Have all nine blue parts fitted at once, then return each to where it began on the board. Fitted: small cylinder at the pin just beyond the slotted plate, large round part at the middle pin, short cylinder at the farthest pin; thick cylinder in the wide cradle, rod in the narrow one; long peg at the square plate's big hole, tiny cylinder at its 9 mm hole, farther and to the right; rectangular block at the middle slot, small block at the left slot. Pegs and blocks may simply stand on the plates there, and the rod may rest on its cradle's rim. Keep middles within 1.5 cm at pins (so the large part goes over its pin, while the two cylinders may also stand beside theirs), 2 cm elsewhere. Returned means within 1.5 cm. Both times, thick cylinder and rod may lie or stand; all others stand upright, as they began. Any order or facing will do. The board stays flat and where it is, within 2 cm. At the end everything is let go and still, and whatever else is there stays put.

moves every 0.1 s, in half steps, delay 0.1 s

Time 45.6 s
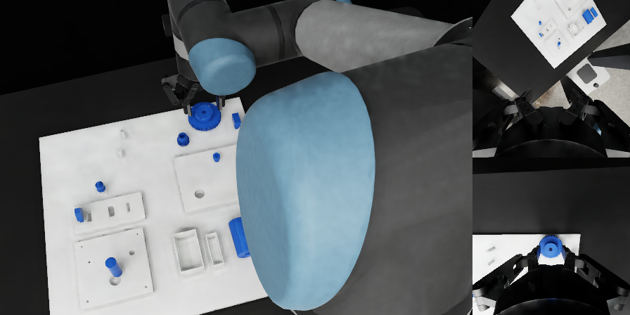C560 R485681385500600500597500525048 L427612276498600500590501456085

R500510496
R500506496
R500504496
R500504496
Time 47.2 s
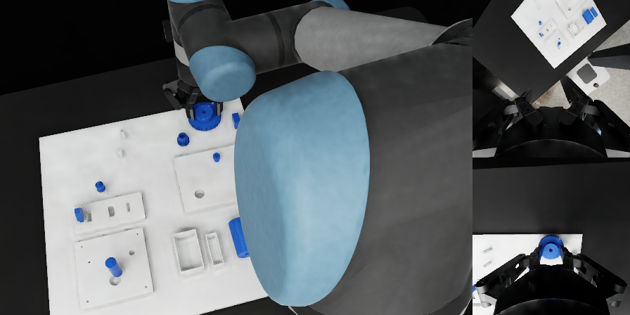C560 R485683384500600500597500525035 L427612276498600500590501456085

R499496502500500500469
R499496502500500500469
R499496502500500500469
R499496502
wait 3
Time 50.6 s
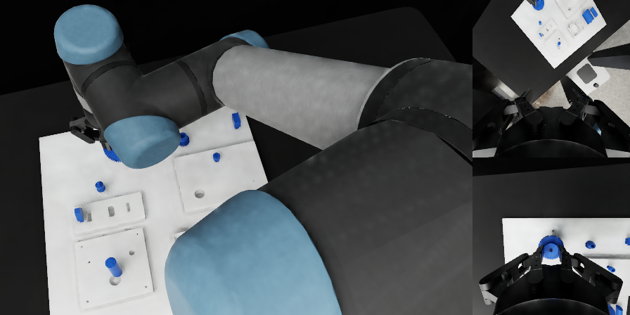C560 R449676363491599513596506526031 L427612276498600500590501456085

R497504497
hold
hold
hold
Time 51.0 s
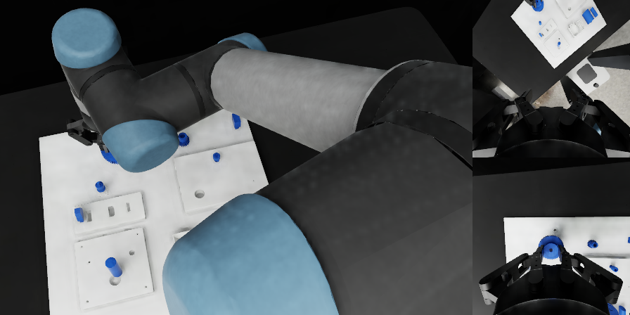C560 R449676362490599513596506526031 L427612276498600500590501456085

hold
R503506499
R501508498
R501510498
R501512498
R501514498
R501514498
R500514500
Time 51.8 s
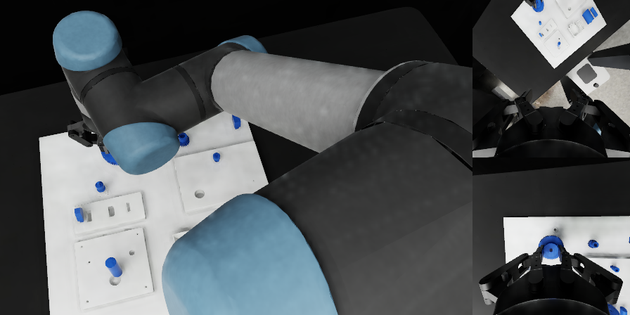C560 R449677362490599513596506526031 L427612276498600500590501456085

R499514502
R498512504
R498512504496500498490
R497510505494500495490
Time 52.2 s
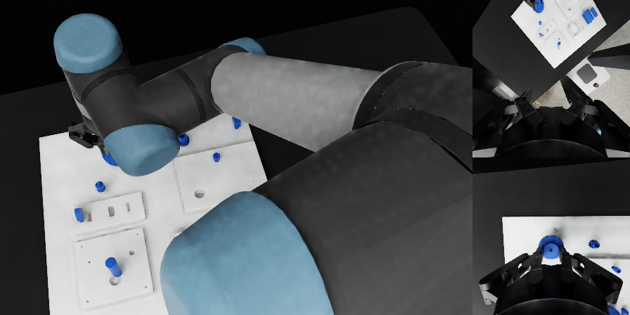C560 R448678362490599513596506526031 L427612276498600500590501456085

R497508505488500492490
R497508505489500491490
R497508505487500490490
R498508504487500490490
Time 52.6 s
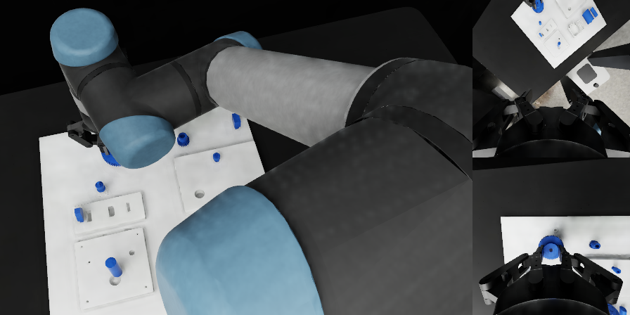C560 R448678362493599510597505525031 L427612276498600500590501456085

R498508504489500491490
R498510504487500490490
R498510504487500490490
R498510504487500490490
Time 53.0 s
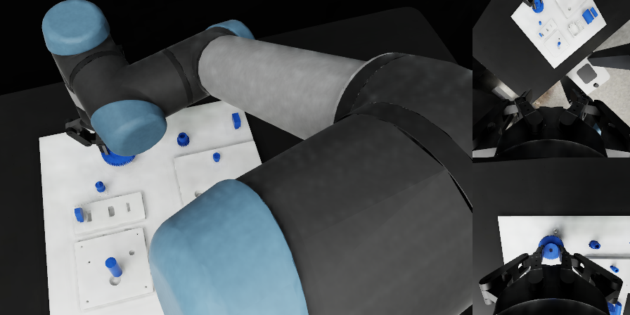C560 R448679363496600505597502525031 L427612276498600500590501456085

R499510502490500493490
R499508502494500495490
R500506500
R500506500
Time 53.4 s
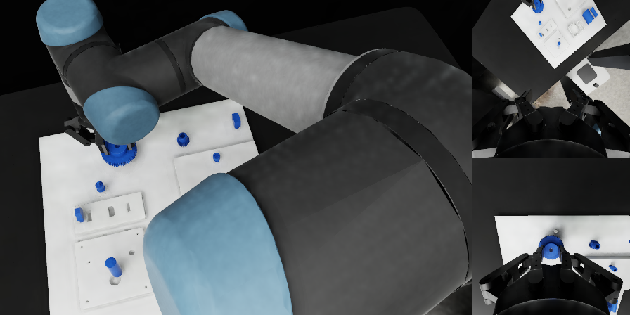C560 R448679363499600501597501525031 L427612276498600500590501456085

R500506500
R500504500
hold
hold
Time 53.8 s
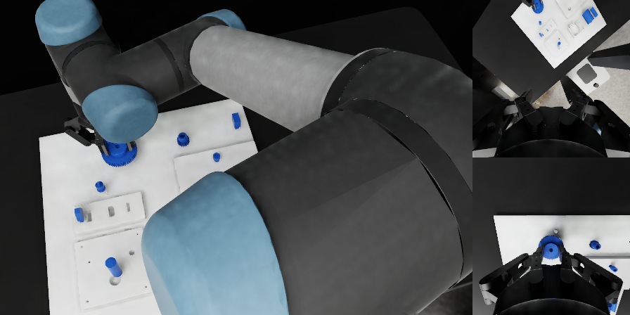C560 R448680363500600500597500525031 L427612276498600500590501456085

hold
R500504500
R500506500
R500510500
R500512500
R500514500
R500516500
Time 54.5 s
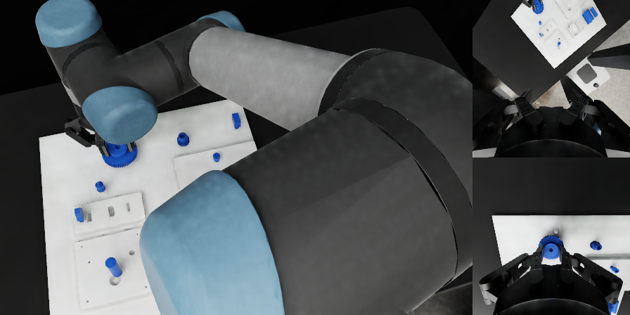C560 R448681363500600500597500525031 L427612276498600500590501456085

R500512500
R500508500
R500506500500500500514
R500504500500500500511
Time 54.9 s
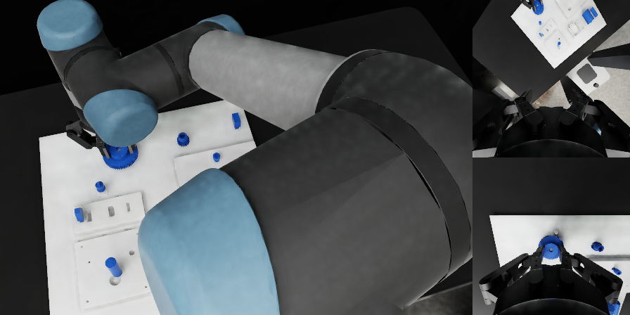C560 R448683363500600500597500525031 L427612276498600500590501456085

R500502500500500500511
R500500500500500500511
R500500500500500500511
hold
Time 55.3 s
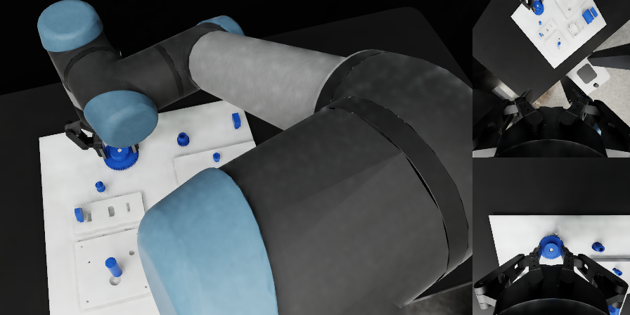C560 R448683363500600500597500525043 L427612276498600500590501456085

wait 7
R501488498
R500476500
R500464500
R499452502
R498456504
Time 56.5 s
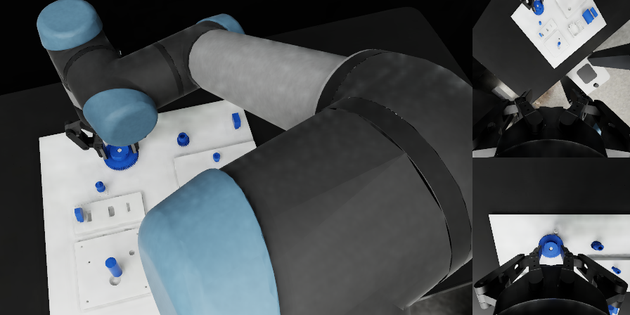C560 R448682362501600499597499525042 L427612276498600500590501456085

R498464504
R498474504
R498480504
R498484504
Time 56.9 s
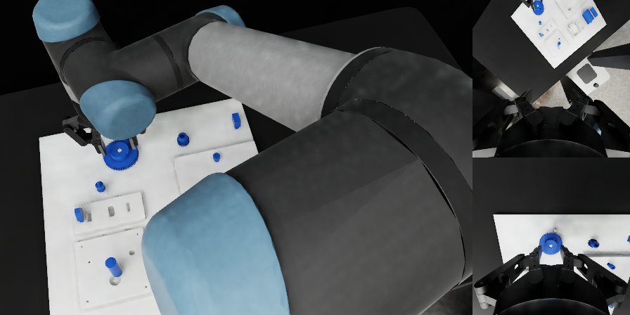C560 R448679362501600499597499525042 L427612276498600500590501456085

R497484505
R497486505
R498490504
R499494502
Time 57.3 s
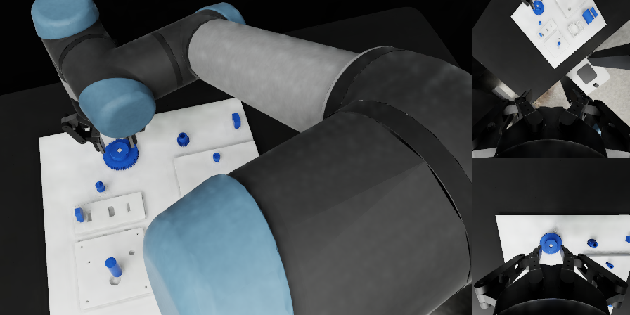C560 R448677363501600500597500525042 L427612276498600500590501456085

hold
hold
hold
hold
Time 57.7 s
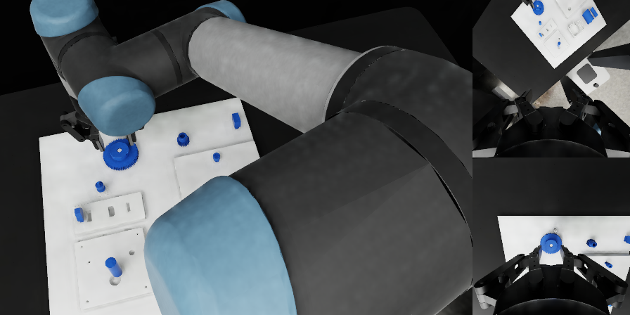C560 R448676363500600500597500525042 L427612276498600500590501456085

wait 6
R558504522
R663508553
R718508563
R692504555
R640500536
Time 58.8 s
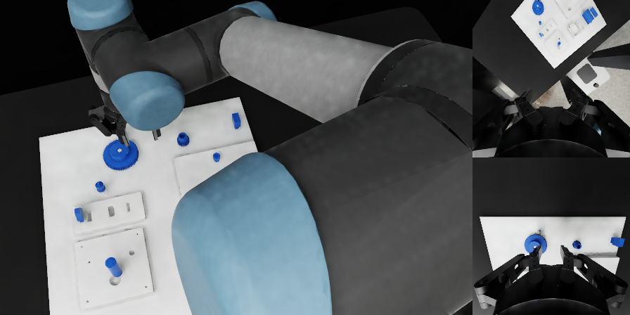C560 R461678367501600500597500525042 L427612276498600500590501456085

R581498520
R542496510
R519496507
R509496504
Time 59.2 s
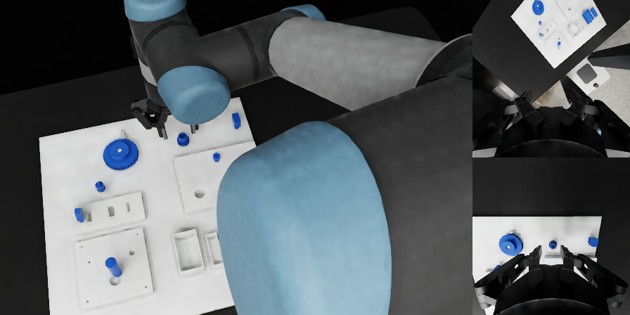C560 R474678370500600500597500525042 L427612276498600500590501456085

R504496502
hold
hold
hold
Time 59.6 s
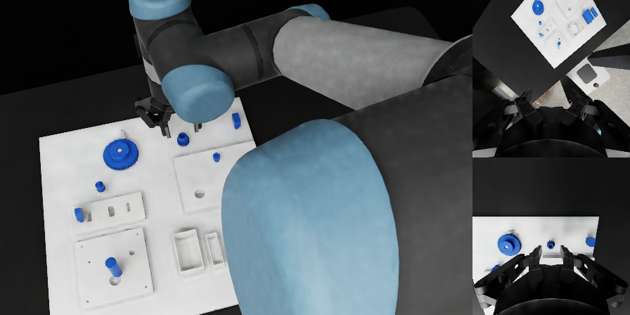C560 R475678371500600500597500525042 L427612276498600500590501456085

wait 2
R498510499
R498530499
R498540499
R499540497
R499532497
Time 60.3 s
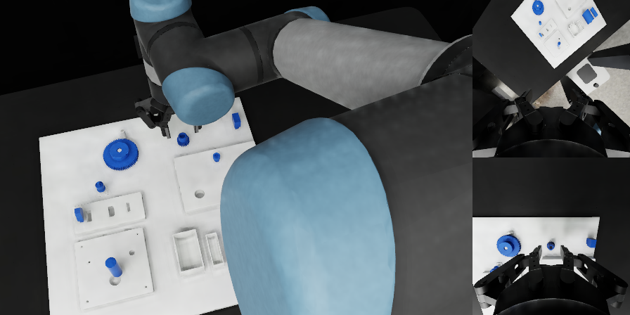C560 R475679371500600500597500525042 L427612276498600500590501456085

R499524497
R499516497
R500514496
R500512496
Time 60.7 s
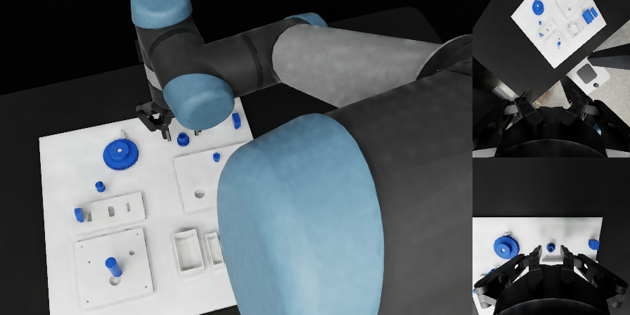C560 R475681371500600501597500525042 L427612276498600500590501456085

R500510496
R499508497
R501504498
hold
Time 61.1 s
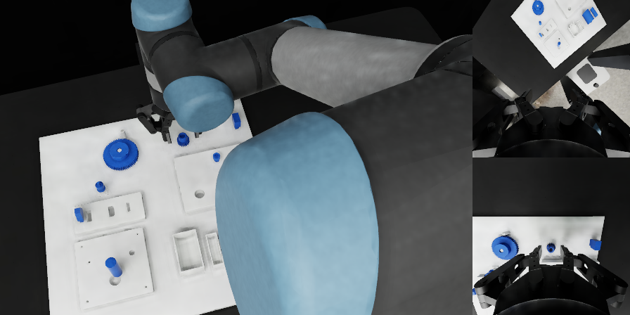C560 R475683371500600500597500525042 L427612276498600500590501456085

hold
hold
hold
R500498500500500500460
R499498502500500500460
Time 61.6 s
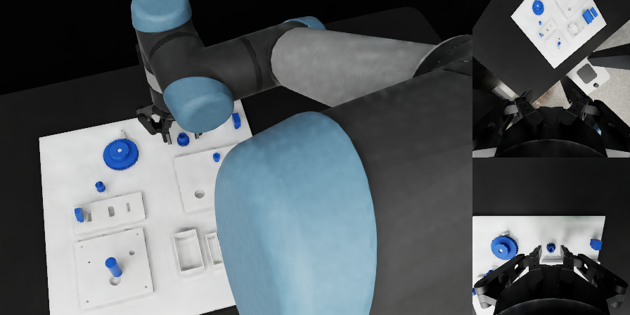C560 R475683371500600500597500525042 L427612276498600500590501456085

R499498502500500500460
hold
R499498502500500500466
R499498502500500500481
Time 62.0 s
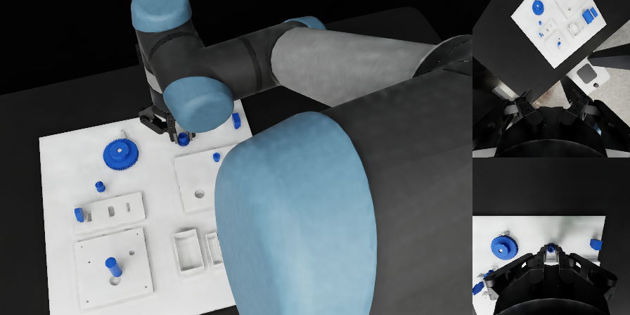C560 R475683371500600500597500525017 L427612276498600500590501456085

R500498500500500500486
R500498500500500500486
R500500500500500500486
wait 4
R500490500
R500482500
R500482500
R500484500
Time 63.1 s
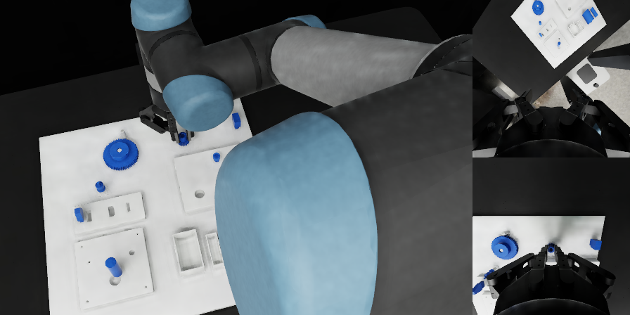C560 R475682371501600499597500525014 L427612276498600500590501456085

R500486500
R500490500
R499492502
R499496502
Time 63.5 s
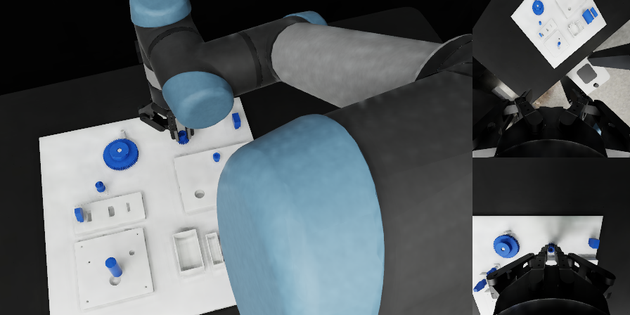C560 R475681371501600499597500525014 L427612276498600500590501456085

hold
hold
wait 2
R447492506510500507490
R344474510527500517490
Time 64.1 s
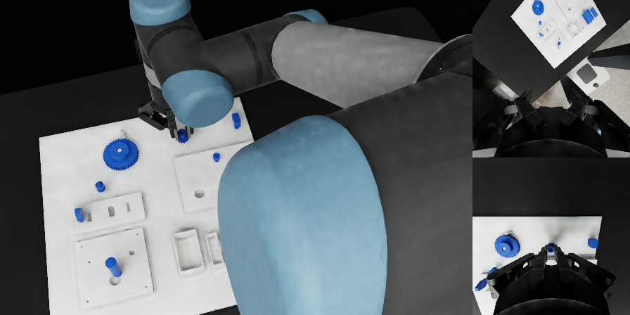C560 R475680371500600500597500525014 L427612276498600500590501456085

R293462506533500524490
R314470503528500520490
R365480497519500515490
R423492495511500509490
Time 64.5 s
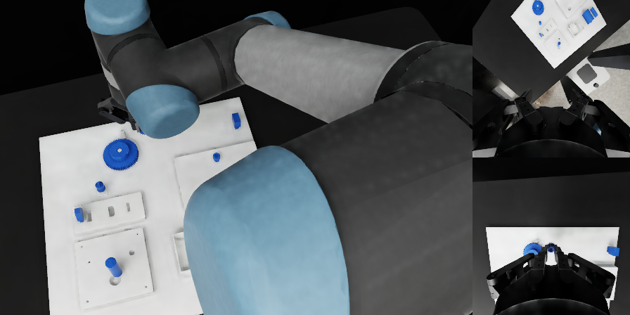C560 R456676372493599511597504525014 L427612276498600500590501456085

R460500495505500504490
R482506496
R492508498
R496510498
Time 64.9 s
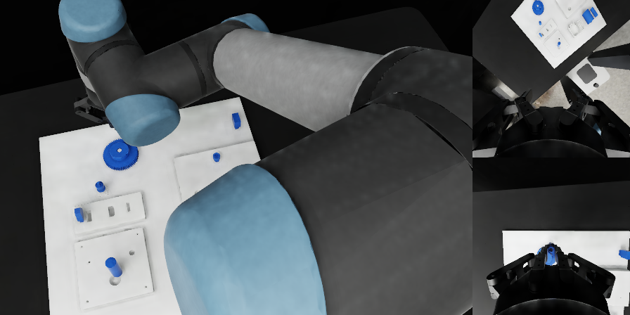C560 R449674372490598515596506526014 L427612276498600500590501456085

R500508500
R503506499
hold
hold
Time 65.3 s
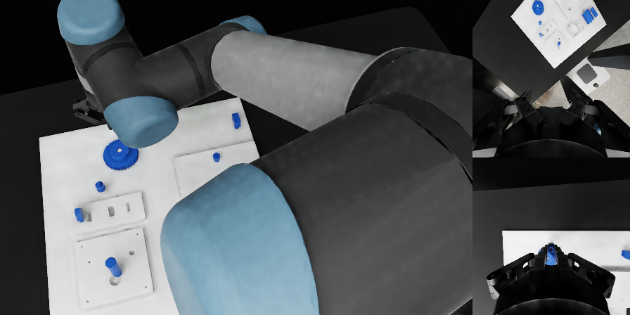C560 R448675372490598515596506526014 L427612276498600500590501456085

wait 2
R503504499
R500506500
R500506500
R500508500
R500510500
R500510500
R500510500
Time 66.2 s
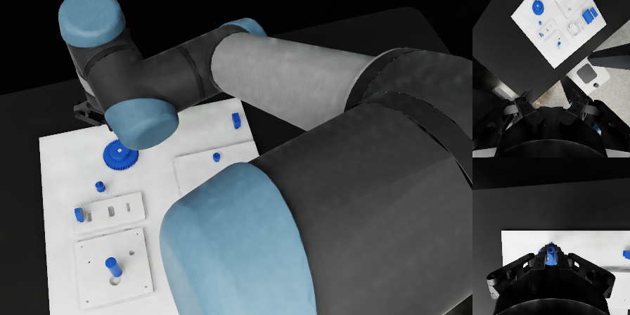C560 R449676372490598515596506526014 L427612276498600500590501456085

R500512500
R500510500
R499510502
R499508502
